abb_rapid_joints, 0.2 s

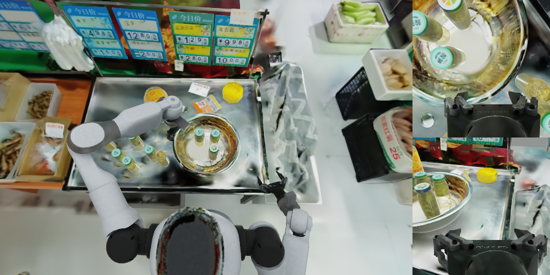R joints -120 73 72 135 21 -31 -38, 307 -340 192, 80 22 -55, 27 -96 0, 102. L joints 137 60 -83 -87 -25 12 67, 507 133 202, 1 0 -100, -79 61 -1, 80. Camera 43 -29 1297, 38 0 -92, 2 -100 0
T_ROB_R: MoveAbsJ [-120.1,73.3,72.2,135.3,20.8,-31.4,-38.3], vmax, fine, tool0;
T_ROB_R: g_MoveTo 101.8;
T_ROB_L: MoveAbsJ [136.6,60.4,-83.1,-87.2,-25.5,11.6,66.8], vmax, fine, tool0;
T_ROB_L: g_MoveTo 79.7;

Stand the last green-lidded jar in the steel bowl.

T_ROB_L: MoveAbsJ [132.6,50.1,-79.4,-95.8,-21.6,9.3,66.2], vmax, fine, tool0;
T_ROB_L: g_MoveTo 84.5;
